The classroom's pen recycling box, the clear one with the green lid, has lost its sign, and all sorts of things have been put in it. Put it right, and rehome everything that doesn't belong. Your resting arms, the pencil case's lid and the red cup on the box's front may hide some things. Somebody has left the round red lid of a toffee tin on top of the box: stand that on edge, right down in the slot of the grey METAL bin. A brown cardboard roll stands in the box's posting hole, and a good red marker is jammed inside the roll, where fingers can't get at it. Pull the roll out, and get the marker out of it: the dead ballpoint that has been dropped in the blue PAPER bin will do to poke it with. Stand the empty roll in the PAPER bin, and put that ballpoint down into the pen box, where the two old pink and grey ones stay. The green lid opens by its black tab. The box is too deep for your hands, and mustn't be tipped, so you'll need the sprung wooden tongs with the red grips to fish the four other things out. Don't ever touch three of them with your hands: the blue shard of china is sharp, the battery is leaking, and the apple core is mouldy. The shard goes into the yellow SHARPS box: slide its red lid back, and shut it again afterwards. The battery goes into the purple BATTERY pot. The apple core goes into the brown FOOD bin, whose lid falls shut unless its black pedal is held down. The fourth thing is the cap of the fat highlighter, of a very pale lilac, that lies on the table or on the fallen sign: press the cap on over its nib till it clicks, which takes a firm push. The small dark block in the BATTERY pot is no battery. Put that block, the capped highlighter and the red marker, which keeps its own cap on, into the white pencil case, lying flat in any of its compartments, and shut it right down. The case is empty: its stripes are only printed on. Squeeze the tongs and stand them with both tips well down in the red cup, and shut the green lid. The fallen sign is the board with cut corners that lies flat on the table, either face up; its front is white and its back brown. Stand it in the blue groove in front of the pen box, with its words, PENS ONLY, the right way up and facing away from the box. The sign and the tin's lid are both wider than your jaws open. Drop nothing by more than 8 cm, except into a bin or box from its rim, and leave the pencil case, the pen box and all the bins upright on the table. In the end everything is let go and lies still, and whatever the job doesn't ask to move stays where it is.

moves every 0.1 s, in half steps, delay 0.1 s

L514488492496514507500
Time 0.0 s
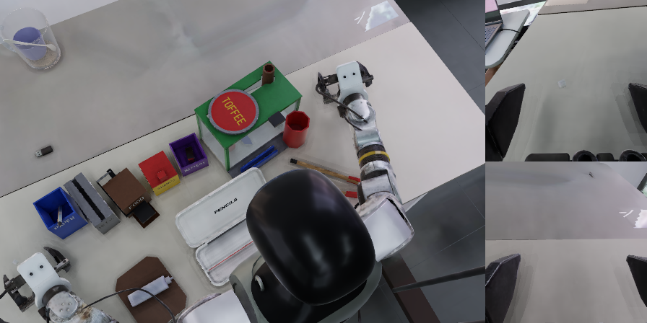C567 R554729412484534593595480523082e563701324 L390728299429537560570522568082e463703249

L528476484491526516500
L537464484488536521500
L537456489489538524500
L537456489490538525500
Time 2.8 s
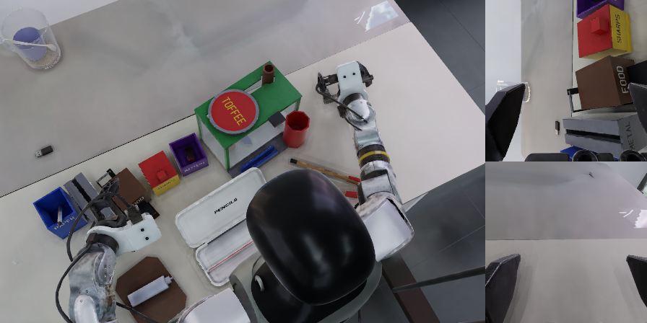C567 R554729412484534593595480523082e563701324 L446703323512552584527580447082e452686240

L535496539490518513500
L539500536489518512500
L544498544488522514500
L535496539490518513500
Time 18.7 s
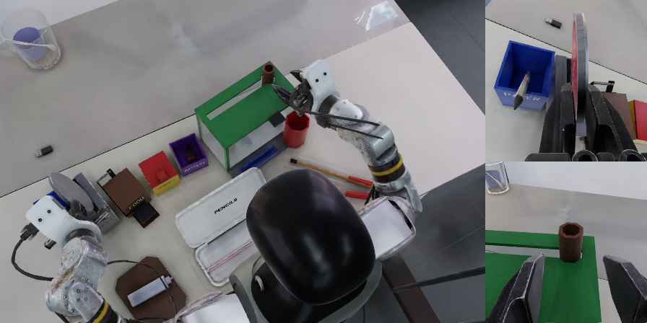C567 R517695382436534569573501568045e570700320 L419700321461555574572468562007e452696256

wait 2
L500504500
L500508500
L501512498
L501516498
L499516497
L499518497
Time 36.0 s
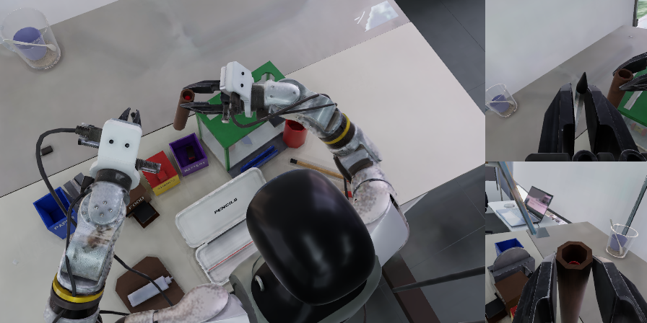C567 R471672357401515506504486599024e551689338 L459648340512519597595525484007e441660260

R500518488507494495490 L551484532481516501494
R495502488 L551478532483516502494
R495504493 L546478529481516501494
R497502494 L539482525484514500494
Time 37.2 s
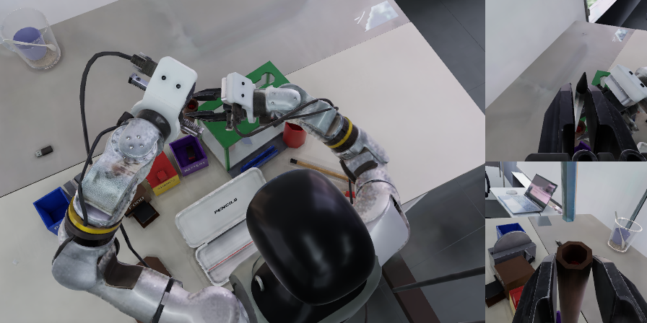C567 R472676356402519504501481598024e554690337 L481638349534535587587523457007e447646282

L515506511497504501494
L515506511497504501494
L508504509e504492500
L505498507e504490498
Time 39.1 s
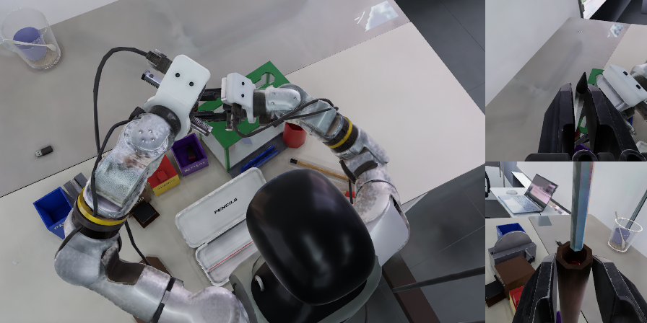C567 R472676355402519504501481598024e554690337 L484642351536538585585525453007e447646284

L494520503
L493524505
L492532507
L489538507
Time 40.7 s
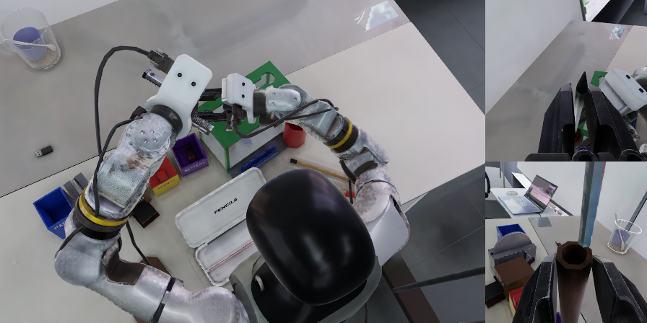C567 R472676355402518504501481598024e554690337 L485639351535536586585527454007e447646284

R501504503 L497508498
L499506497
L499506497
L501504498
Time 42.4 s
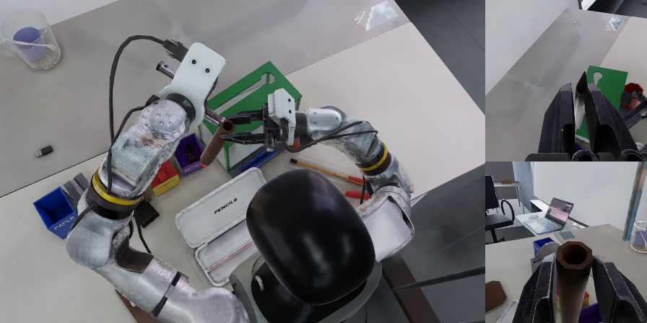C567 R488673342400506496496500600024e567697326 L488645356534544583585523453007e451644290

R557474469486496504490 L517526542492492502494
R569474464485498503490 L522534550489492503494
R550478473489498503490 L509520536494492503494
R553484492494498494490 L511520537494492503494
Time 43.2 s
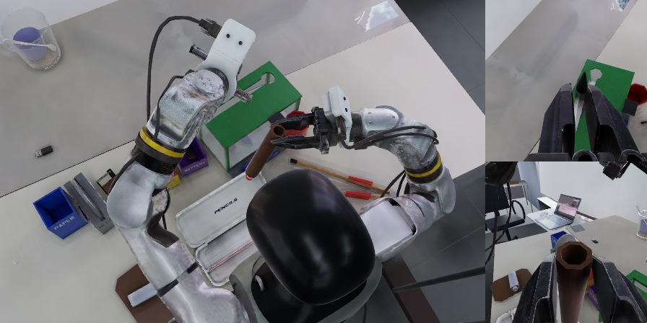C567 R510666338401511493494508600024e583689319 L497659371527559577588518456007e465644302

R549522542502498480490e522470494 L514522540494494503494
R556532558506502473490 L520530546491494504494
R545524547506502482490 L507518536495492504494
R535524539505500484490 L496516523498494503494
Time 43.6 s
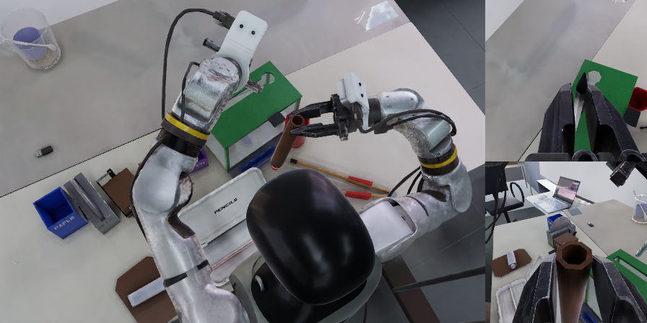C567 R517669344403522492493506600024e586684318 L501664377525564573588516456007e471644306

R528526535504500486490 L492516514
R525526533505500484490 L497518510
R522524529503500488490 L498516508501498503494
R519520523502500489490 L501510505
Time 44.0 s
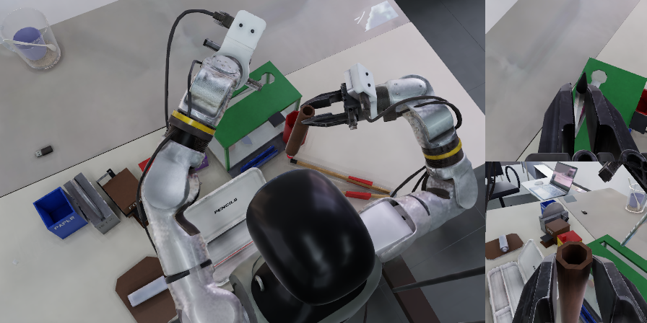C567 R522672349405529492492502600024e587682319 L500669379523565573590515458007e473646307

R516518521501500491490 L500508504
R513516517501500491490 L497506505
R512514516501500491490 L500504504501500503494
R513512514501500494490 L500504504
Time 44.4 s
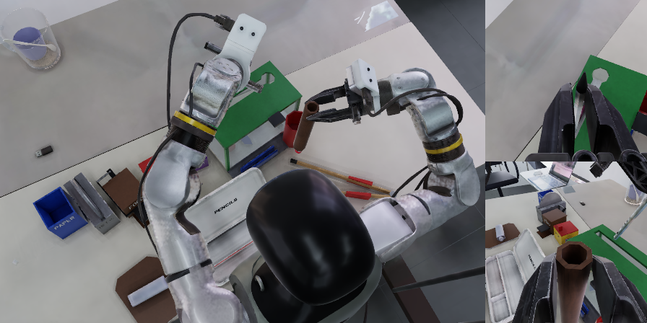C567 R525675352406534492492501600024e587680320 L500671380522565572590515459007e474647308

R513512514501500494490 L501506503
R510510510
R505506507
R502504504e506488497 L502494501
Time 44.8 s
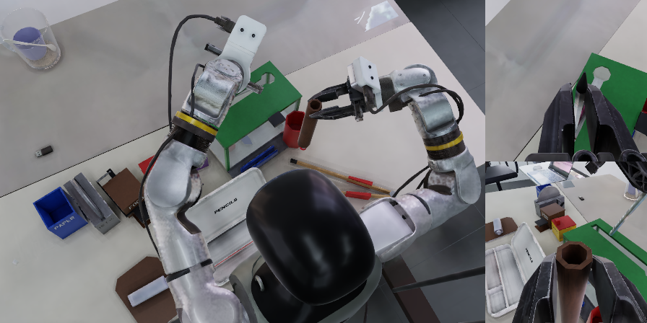C567 R526676354407536492491500600024e587679320 L500673380521566572590516459007e474648308

R503504502e506488497 L502494501
R502502501 L502494501
L499496502
hold
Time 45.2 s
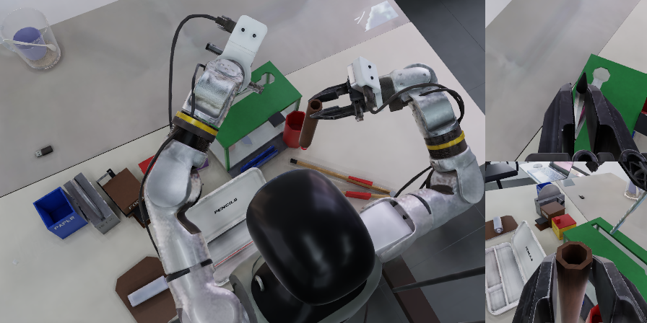C567 R526676354407537491491500600024e588678320 L500673380521566572590516459007e474648308

hold
hold
hold
hold
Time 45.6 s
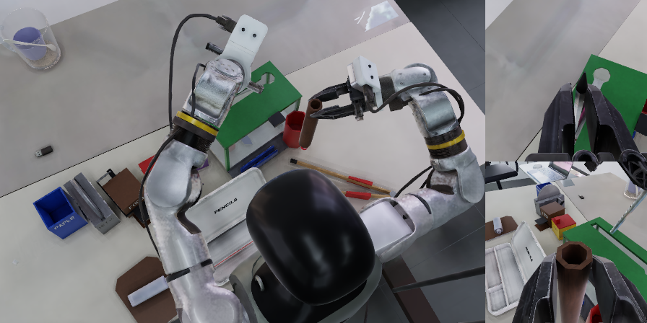C567 R526676354407537491491501600024e588678320 L500672380521565573590517459007e474648308

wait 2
L497512501496500500494
L494524503491498499494
L490534501494498499494
L489538498
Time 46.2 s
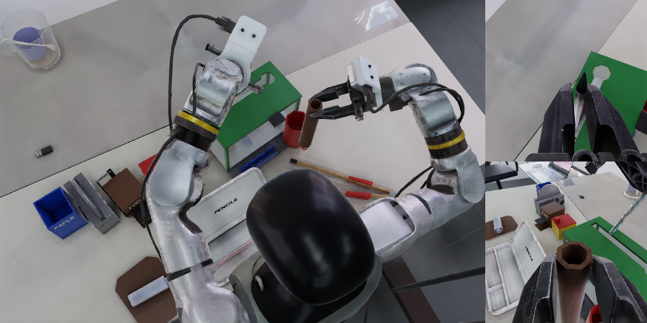C567 R526676354407537491491501600024e588678320 L499675381521568571590515459007e473650308

L488552493
L490560490
L489560487
L493552489
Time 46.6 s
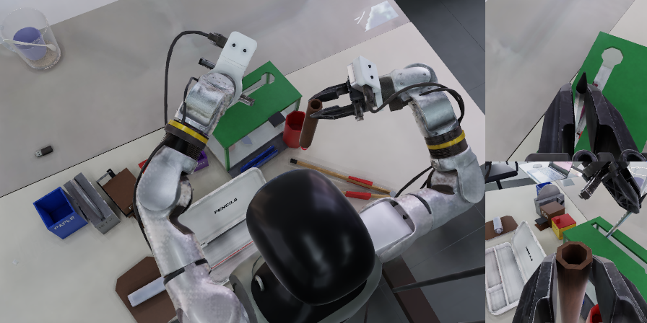C567 R526676354407537491491501600024e588678320 L496685379520568570590515459007e469655308

L496542491
L500526496
L500522496
L498522496
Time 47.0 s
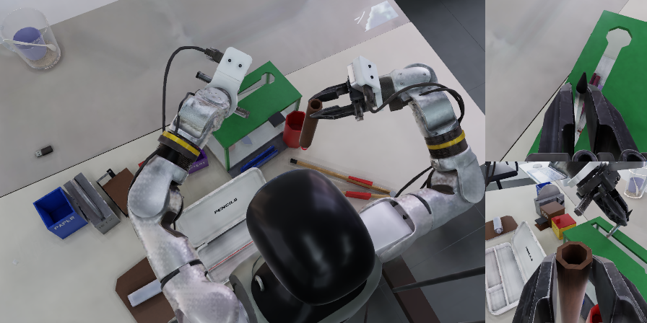C567 R526676354407537491491501600024e588678320 L494692378521568570590515459007e465661307

L496524495
L498520496
L498518496
L499518497
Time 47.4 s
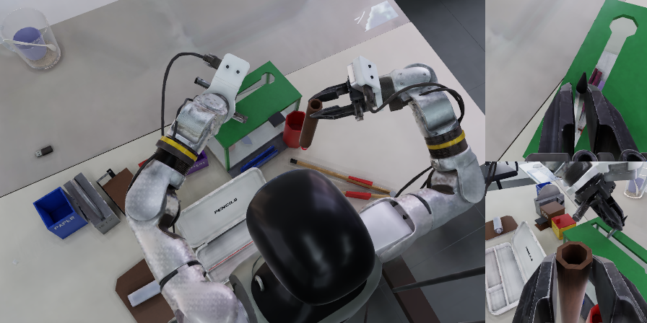C567 R526676354407537491491501600024e588678320 L493695377521568570590515459007e464663306

L498516496
L498516496
L499510497
L501506498
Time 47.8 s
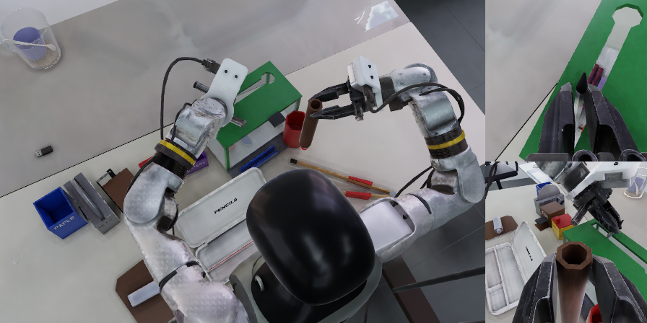C567 R526676354407537491491501600024e588678320 L493698377521568570590515459007e463665306

hold
hold
hold
hold
hold
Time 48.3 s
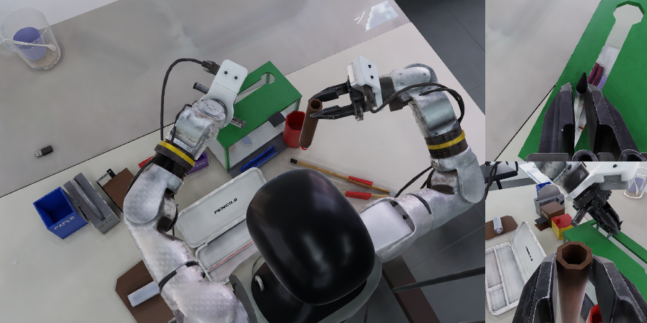C567 R526676354407537491491501600024e588678320 L492699377521568570590515459007e463665305

hold
hold
hold
hold
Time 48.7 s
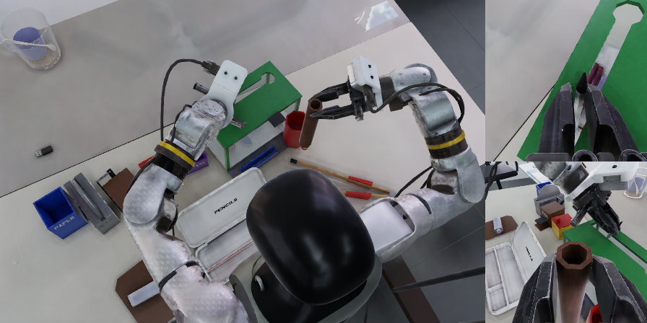C567 R526676354407537491491501600024e588678320 L493699377521568570590515459007e463665305

hold
hold
L500500500500500500538
L500500500500500500538
L500500500500500500527
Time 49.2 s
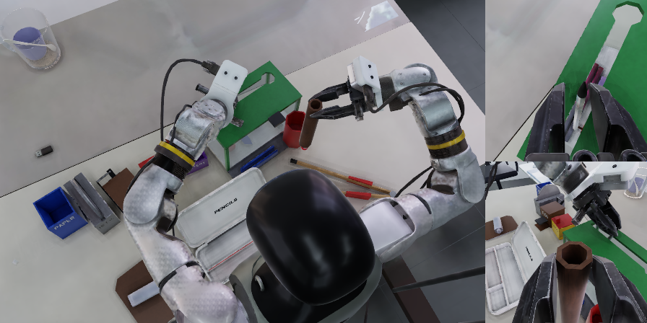C567 R526676354407537491491501600024e588678320 L493699377521568571590515459027e463665305

L500500500499500502508
hold
hold
hold
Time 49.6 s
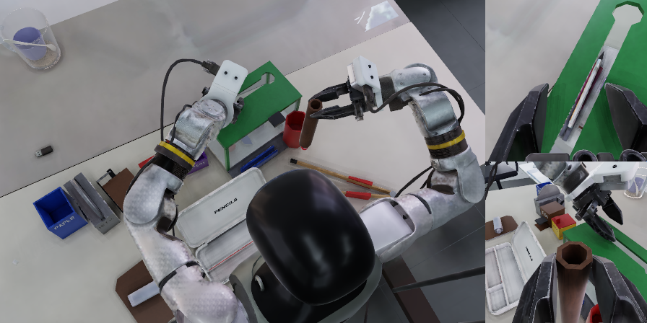C567 R526676354407537491491501600024e588678320 L493699377521568570590515459044e463665305

hold
hold
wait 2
L496476484501500498500
L492452465
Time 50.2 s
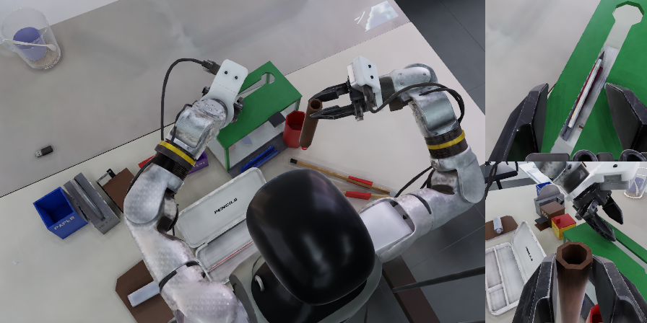C567 R526676354407537491491501600024e588678320 L492698376520568571590516460044e461665305

L497448461
L507450456507500483500
L507452451513498470500
L512458451518498462500
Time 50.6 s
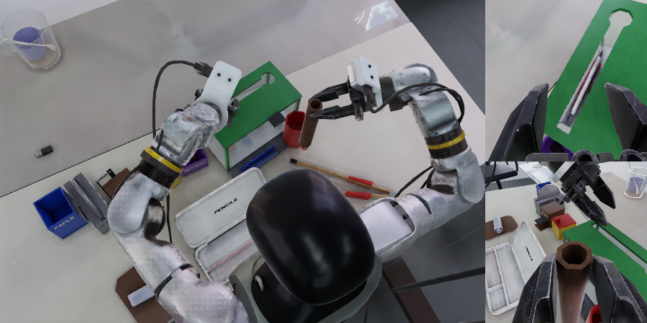C567 R526676354407537491491501600024e588678320 L490690370521565573591513461044e457664301

L520464458520500461500
Re506488494 L520468465521498459500
Re507488495 L516466468524498458500
L515466467524498458500e487564455
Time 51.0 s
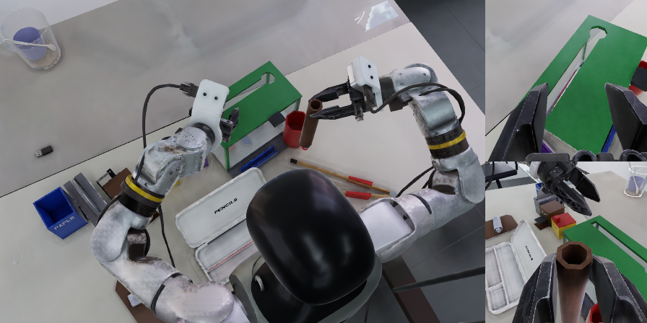C567 R526677354408538491491501600024e588677319 L491686363533552579593496464044e450672293

L513466466524496458500e494566455
L509464468525496461500
L505462468527494462500
R490498510496496486490 L506466466524494463500
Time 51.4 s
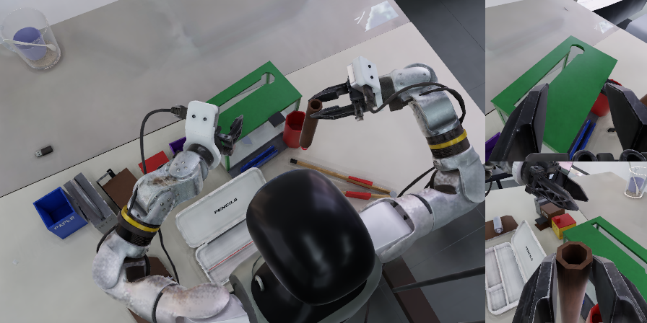C567 R526676354407537491491501600024e588675320 L493682357541533585591478465044e449683284

R477496519493490473490 L507468465525494461500
R469498521488488465490 L506470466525494461500
R469510517484488463490 L506470466525496461500
R461520500485492461490 L507468465524496463500
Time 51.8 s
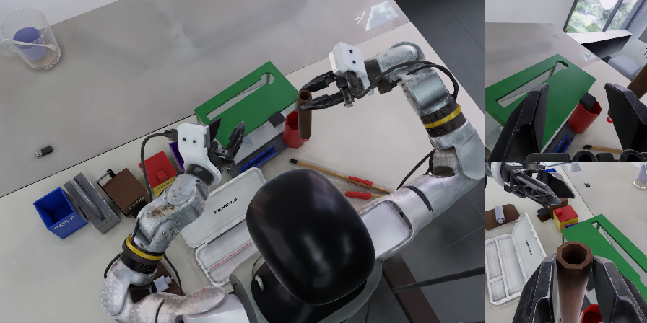C567 R521673357415550485484502599024e584666327 L493679351542512590585461465044e451693275

R455530486487494458490 L506470462524496463500
R450538471494500459490 L507474465522496466500
R446534462500502463490 L505476468518496469500
R451528460506502469490 L507480472515498474500
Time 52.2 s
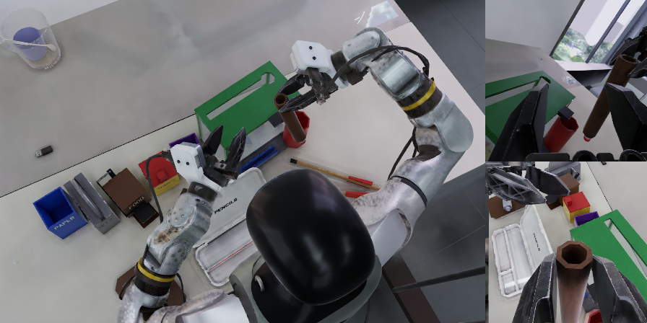C567 R511674353427565479479508597024e576660335 L494675346539492592577448463044e456700268

R447506476508502470490 L507488481510500483500
R443492490508502470490 L507494488504500493500
R446486501507504472490 L507500492
R473502510501508478490 L508504493
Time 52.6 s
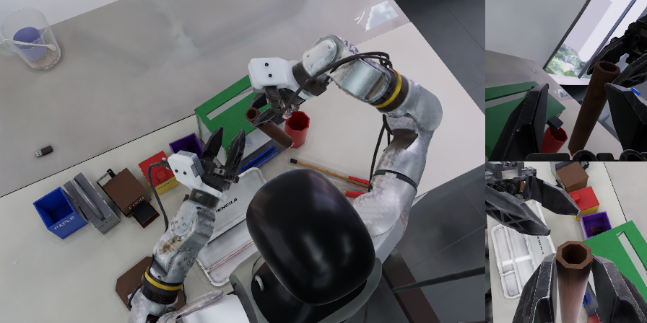C567 R499673347440578482477504597024e563655342 L493672344536484592574445461044e459703265

R480500514501508482490 L508504493
R478490515504506486490 L508504493
R471482513505502487490 L506504494
R478488515504504489490e469462494 L503504495
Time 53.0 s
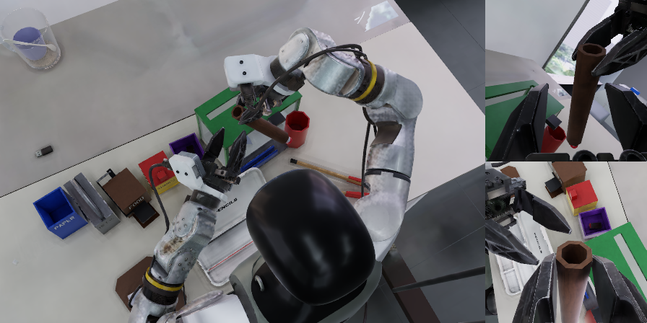C567 R495672348447583483478506597024e555650343 L494672343537484592573444461044e459703265

R483490513503504490490e477468491 L502502497
R484492507501502494490
R484494507501500494490
R484490507503500495490
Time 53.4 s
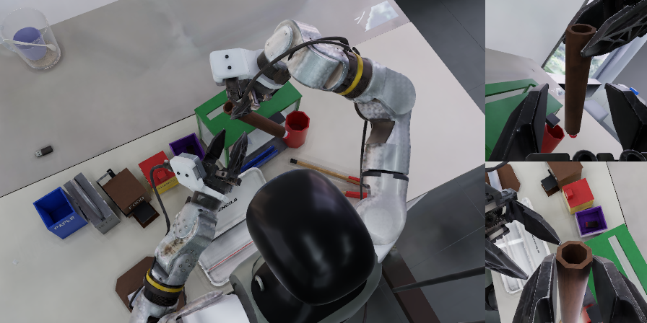C567 R492670349452586484479506598024e550645342 L494672343537484592573444461044e459703264

R485486510506502494490
R488488509505502496490
R493492508
R496494507e499486495
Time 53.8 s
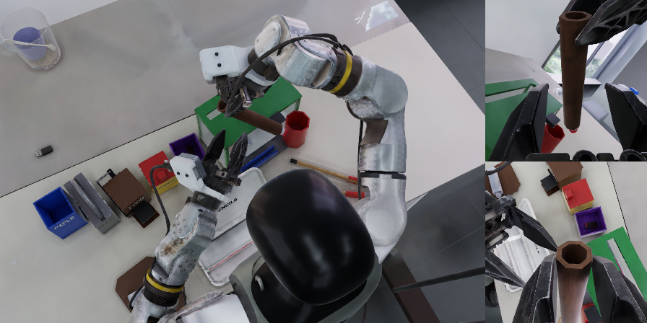C567 R490669350454588484479507598024e547643342 L494672343537484592573444461044e459703264

R495494504e501486494
R496494502
R498496503
R498494503
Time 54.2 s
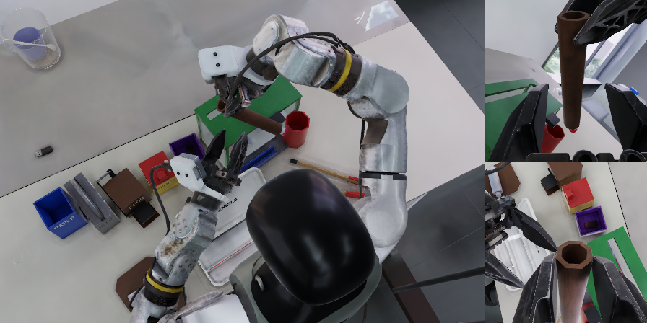C567 R490669350455588484479507598024e547641341 L494672343537484592573444461044e459703264

R498494503
R499496502
hold
hold
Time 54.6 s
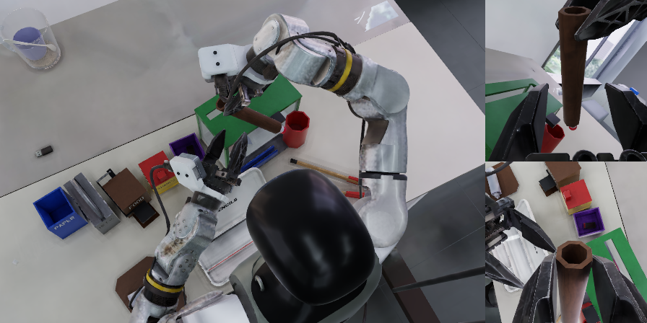C567 R490668350454588485480506598024e547641341 L494673343537484592573444461044e459703264

hold
hold
L505496519
L509494536
L511496541
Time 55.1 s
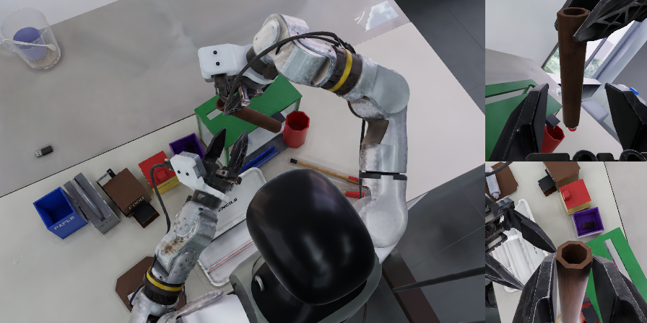C567 R490668350454588486480505598024e547641341 L495672344537483591572444460044e459703266

L508504535
L507502527
L508500523
L507498520502500501500
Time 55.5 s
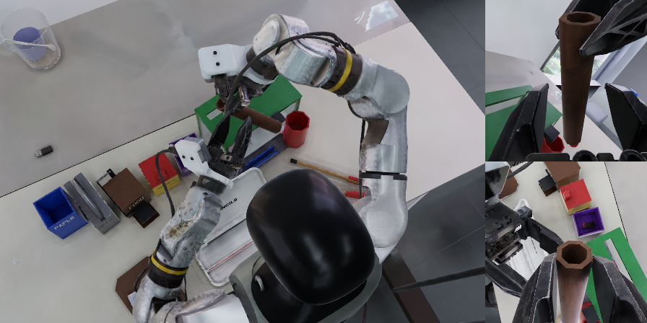C567 R490668350454588486480505598024e547641341 L496671350537483592572443461044e461703272

L508498518
L508496518
L506494517
L505496515
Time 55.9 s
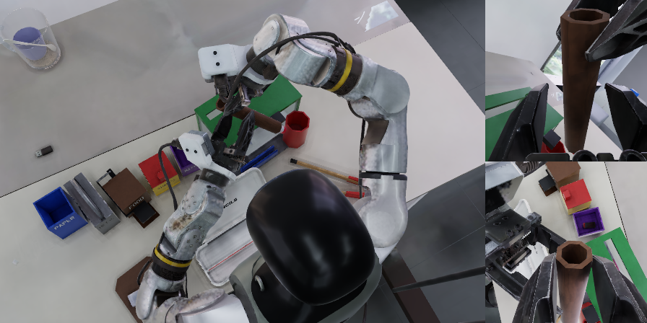C567 R490668350454588486480505598024e547641341 L498671353537484592572443461044e462703275

L504496509
L501494505
L501494503
L501494503
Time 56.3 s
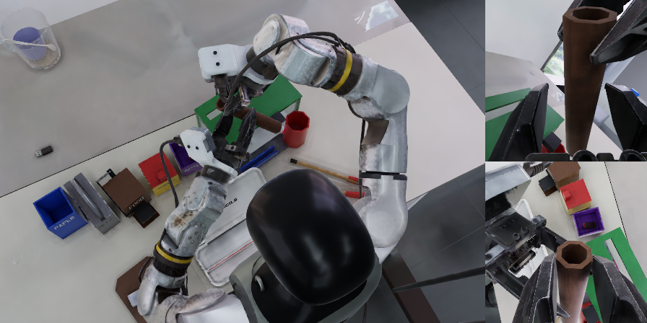C567 R490668350454588486480505598024e547641341 L498672354537484592573443461044e462703276

L501494503
L501494503
L502496501
hold
hold
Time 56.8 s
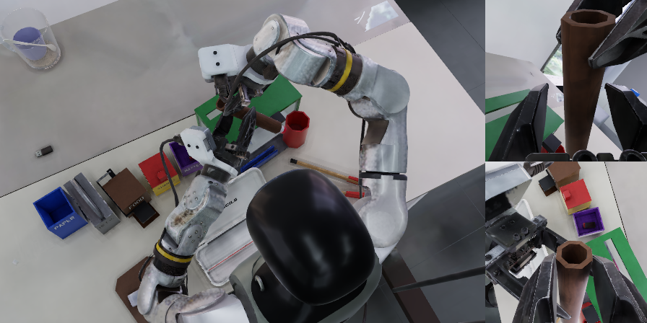C567 R490668350454588486480505598024e547641341 L498671354537483592573444461044e462703277

hold
hold
L500500500500500500460
L500500500500502500460
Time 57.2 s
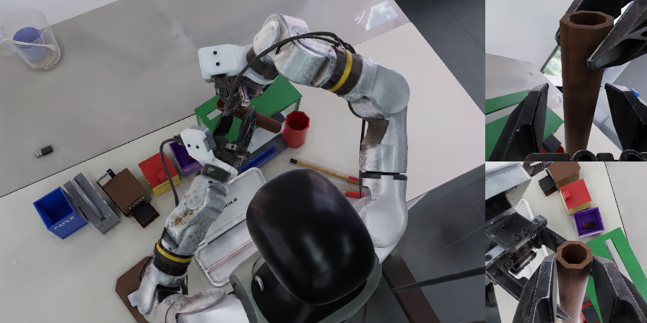C567 R490668350454588486480505598024e547641341 L498671354537483592573444461036e462703277

L500500500500502500472
L500498500498502499476
L500498500500500500476
L501498498500500500476
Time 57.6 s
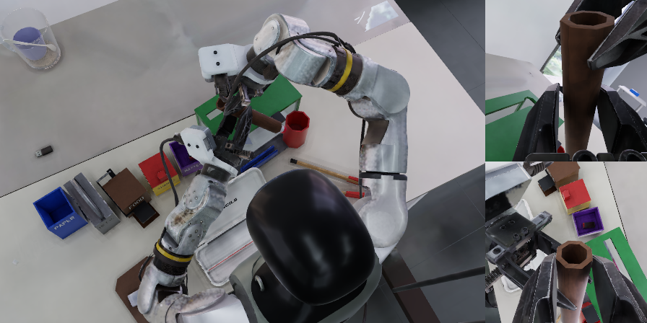C567 R490668350454588486480505598024e547641341 L498671354537483591573444460026e462703277

hold
hold
hold
hold
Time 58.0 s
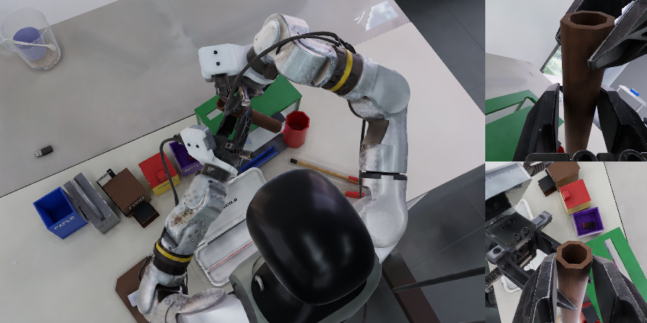C567 R490668350454588486480505598024e547641341 L498671354537483591573444460025e462703277

R500500500500500500521
R500500500500500500521
R500500500500500500516
L497502501
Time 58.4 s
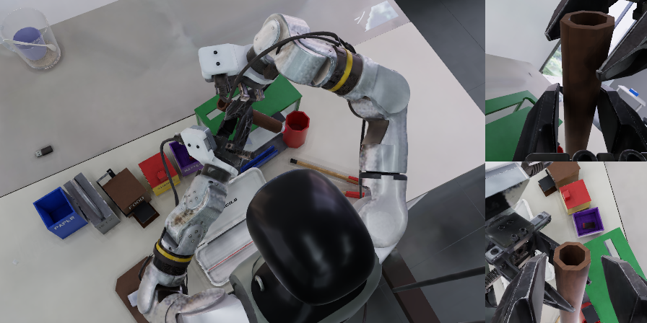C567 R490668350454588486480505598043e547641341 L498670354537483591573444460025e462703277

L497502501
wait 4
R518472508500500504500
R535442516499500509500
R536454526501502522500
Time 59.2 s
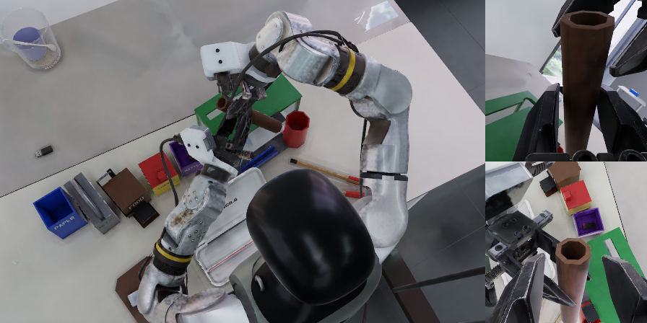C567 R491665351453587485479505598043e549641341 L498670354537483591573444460025e462703277

R527486529500504532500
R515506522498502540500
R505500515500498544500
R506500517502496545500
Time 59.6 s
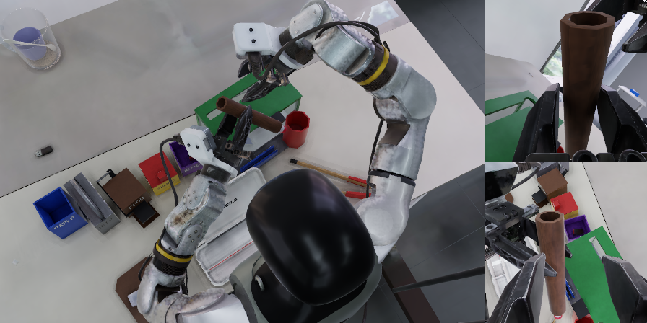C567 R497664357438577487483503599043e559645340 L498670354537483591573444460025e462703277

R510500519502496548500
R517508526504496549500
R524510530506494550500
R532516528508494546500
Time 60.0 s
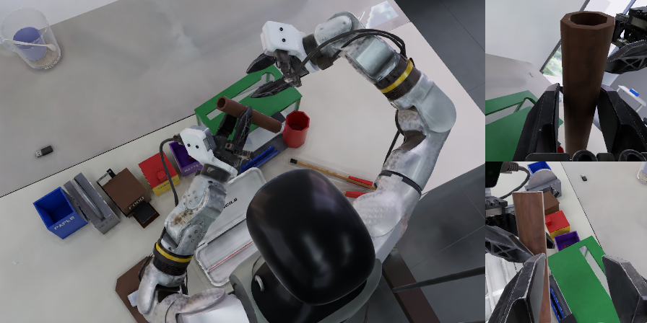C567 R501669362421560486484501599043e570654339 L498670354537483591573444460025e462703277

R539520525509496544500
R534516517511496537500
R534518501511500537500
R538526490509504536500
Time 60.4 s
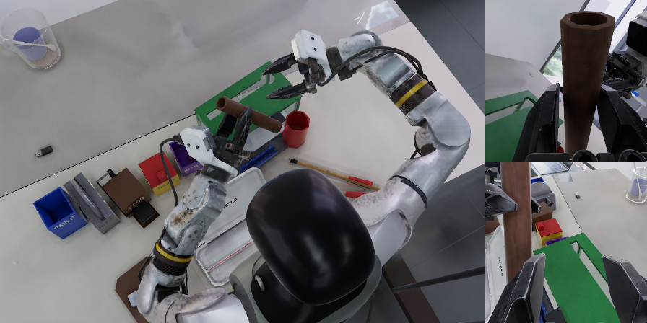C567 R508677366410542486483496599043e578661334 L498670354537483591573444460025e462703277

R538524483509506533500
R531516474512506535500e526498471
R533520471510508534500
R534528469505508531500
